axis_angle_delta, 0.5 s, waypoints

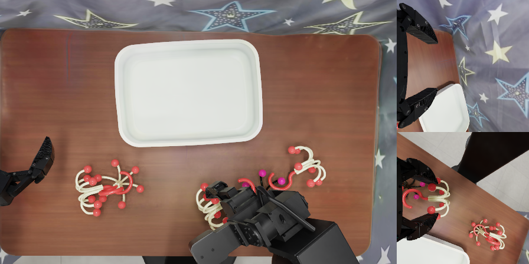R 84 -67 160, -21 26 -94, 86 50 -6, 73. L 265 336 199, 79 -22 -58, -26 -97 1, 105. Camera 281 -3 867, -4 -2 -100, 0 -100 2

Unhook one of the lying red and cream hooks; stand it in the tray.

right position: 18.6 -0.3 2.9; rotation: -0.53 -0.55 0.64 34.9; gripper: 3.1
